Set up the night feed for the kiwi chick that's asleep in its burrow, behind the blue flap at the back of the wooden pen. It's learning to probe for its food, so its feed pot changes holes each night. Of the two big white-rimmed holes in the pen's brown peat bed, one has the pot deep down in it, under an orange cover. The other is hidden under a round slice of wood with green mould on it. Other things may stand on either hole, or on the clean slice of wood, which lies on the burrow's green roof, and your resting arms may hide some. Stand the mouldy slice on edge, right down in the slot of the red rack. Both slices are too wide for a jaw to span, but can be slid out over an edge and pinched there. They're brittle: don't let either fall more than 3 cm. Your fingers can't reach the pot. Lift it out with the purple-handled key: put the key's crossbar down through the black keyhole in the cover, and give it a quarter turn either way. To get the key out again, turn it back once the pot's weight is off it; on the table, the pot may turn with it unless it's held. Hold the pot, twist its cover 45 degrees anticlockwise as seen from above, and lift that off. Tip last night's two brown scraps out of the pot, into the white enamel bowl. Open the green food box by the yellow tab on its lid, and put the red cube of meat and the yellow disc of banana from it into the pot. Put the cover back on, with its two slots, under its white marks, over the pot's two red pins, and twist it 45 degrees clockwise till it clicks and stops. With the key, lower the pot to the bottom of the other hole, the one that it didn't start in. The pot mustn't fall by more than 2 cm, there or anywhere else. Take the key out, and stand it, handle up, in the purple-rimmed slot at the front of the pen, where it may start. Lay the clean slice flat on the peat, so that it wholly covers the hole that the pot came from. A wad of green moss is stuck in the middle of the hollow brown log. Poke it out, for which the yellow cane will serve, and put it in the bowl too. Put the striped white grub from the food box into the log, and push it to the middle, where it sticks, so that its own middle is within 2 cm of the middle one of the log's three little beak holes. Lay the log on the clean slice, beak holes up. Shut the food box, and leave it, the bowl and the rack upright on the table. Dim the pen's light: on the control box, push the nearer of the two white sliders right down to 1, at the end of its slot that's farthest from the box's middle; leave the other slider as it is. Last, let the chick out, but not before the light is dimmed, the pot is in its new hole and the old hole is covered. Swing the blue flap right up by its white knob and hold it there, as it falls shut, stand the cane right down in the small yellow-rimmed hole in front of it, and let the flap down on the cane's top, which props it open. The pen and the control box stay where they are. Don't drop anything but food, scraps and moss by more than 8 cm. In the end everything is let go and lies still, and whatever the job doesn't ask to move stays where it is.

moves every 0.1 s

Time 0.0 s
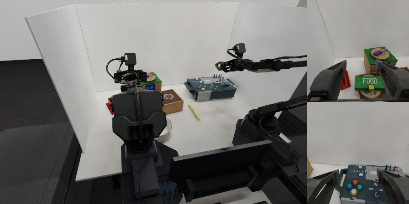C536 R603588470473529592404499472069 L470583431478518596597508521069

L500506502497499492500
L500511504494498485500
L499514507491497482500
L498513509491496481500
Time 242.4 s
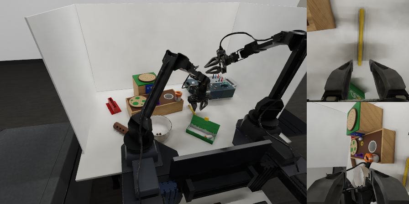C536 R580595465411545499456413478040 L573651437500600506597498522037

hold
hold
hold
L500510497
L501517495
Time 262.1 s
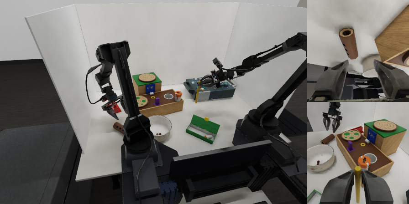C536 R566609444411544514485502401011 L457642413539588473567493574059

R498502497 L482512498494493498500
R499502498 L481513498494493498500
R499502498 L483510498494493498500
R499501498 L487508498495494498500
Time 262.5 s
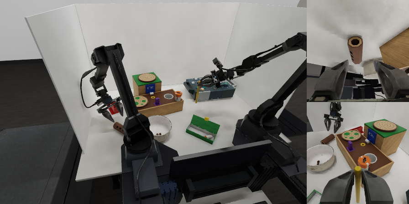C536 R566609444411544514485502401011 L449647413543585470561497579059

R498502497 L490506498496495499500
R498502497 L493504498497496499500
R498502497 L497502499498498500500
R498502497
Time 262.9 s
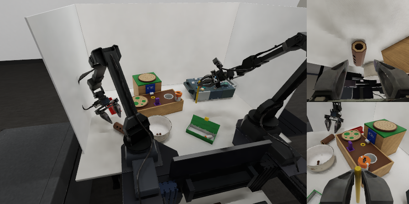C536 R566609444411544514485502401011 L447649412544584470559498581059

R499502498 L501498499
R499501498 L502498499
R499502499 L502498499
R499501499 L504499497498498499500
L506500495498499498500
L508501493497499498500
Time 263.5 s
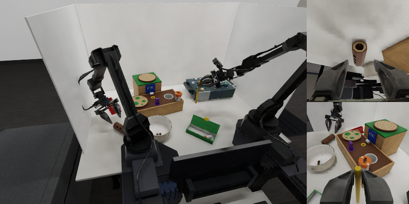C536 R565609444411544514486502401011 L447649412544584469559499581059

L509500491497499498500
R500502499 L509500491497499498500
L507500493498499498500
L506499495
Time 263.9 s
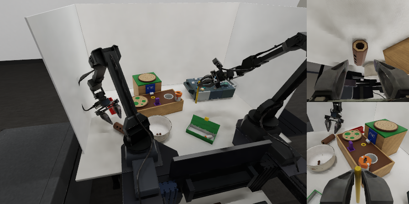C536 R565609443411544513486501401011 L448649411545583468559499581059

L506499495
L505499494
L506499495
L506499495
L505499495
L506499495
L506499495
L506499495
L506499495
L506499495
L504499497
L502499498
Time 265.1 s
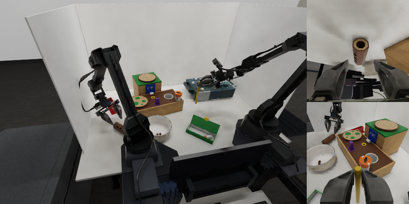C536 R565609443411544513486501401011 L449649410547582467559499581059

hold
hold
L499498501
hold
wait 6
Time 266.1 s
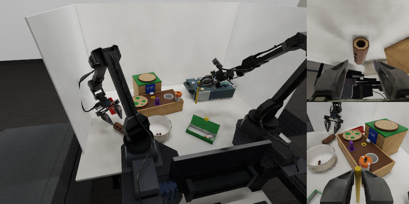C536 R565609443411544513486501401011 L449649410547582467558499581059

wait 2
L502508499
L505516497
L506521495
L507522493499499499500
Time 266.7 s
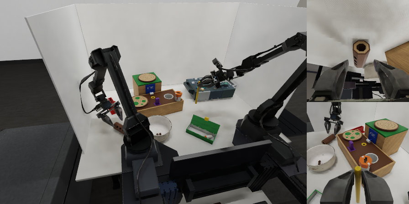C536 R565609443411544513486501401011 L450653409546583469558499582059

L507520494
L506514496
L505512496
L505512495
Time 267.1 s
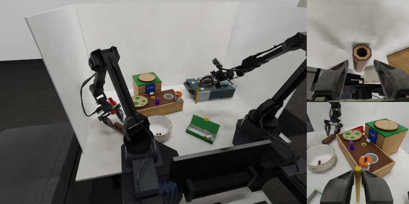C536 R565609443411544513486501401011 L451657409546583469557499582059

L506513495
L506512495
L506512495
L505511495
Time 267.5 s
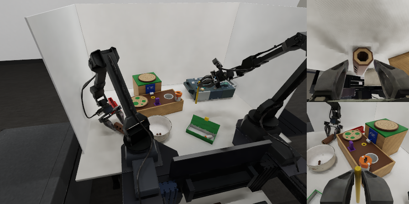C536 R565609443411544513486501401011 L451659408546583469556499583059

L504509496
L504506497
L504505497
L504504497
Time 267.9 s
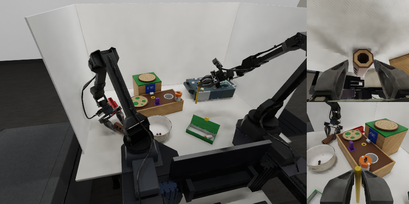C536 R565609443411544513486501401011 L452660408546583469556499583059

L504505497
L503503498
L502502499
L502501499
L502501499
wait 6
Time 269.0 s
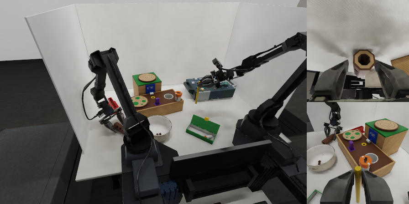C536 R565609443411544513486501401011 L452661407547582468557499582059

L501501500500500500460
L500500500500500500460
L500500500500500500460
L500500500500500500462
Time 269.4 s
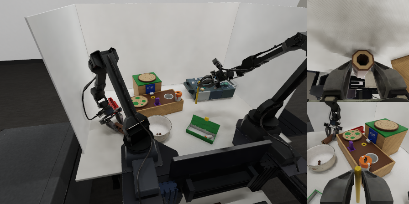C536 R565609443411544513486501401011 L452661407547582468557499582039

L500500500500500500462
L500500500500500500462
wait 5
L499490503501501501490
L499480506502501502490
L499474506502501502490
L499473504
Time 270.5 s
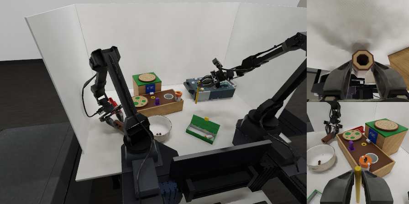C536 R565609443411544513486501401011 L453656408546583469558498581039

L503476502506506500490
L508479501511511499490
L512480501516514498490
L513481501517514497490
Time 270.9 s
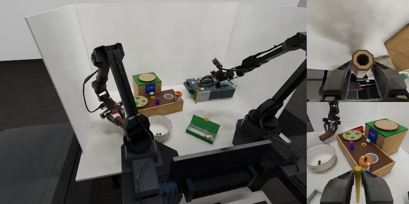C536 R565609443411544513486501401011 L456650407544586473569487571039

L513481501517513497490
L513482501516514498490
L513482502517514498490
L513482502517514497490
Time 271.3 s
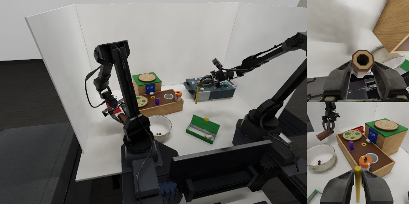C536 R565609443411544513486501401011 L461644407544588482580471553039

L513482502517513497490
L513482502516513497490
L513482502516513497490
L514483502517514497490
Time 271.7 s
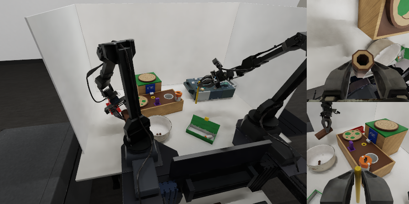C536 R565609443411544513486501401011 L466638407545589492586459531039

L514483502517514497490
L515483502517514497490
L515484502517514497490
L515485503517514497490
